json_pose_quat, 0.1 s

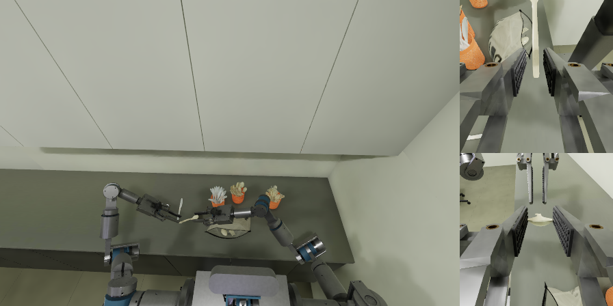R 388 225 305, 9 88 -46, 99 -11 -2, 30. L 397 335 261, -9 -76 -64, -99 10 3, 21. Camera -41 18 1283, 67 4 -74, 5 -100 -1
{"right": {"position": [0.388, 0.225, 0.305], "rotation": [0.353, -0.641, -0.566, -0.380], "gripper": 0.030}, "left": {"position": [0.397, 0.335, 0.261], "rotation": [0.322, 0.614, -0.667, 0.273], "gripper": 0.021}}

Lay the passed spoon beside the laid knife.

{"right": {"position": [0.389, 0.224, 0.305], "gripper": 0.023}, "left": {"position": [0.397, 0.333, 0.259], "rotation": [0.322, 0.614, -0.667, 0.272], "gripper": 0.026}}
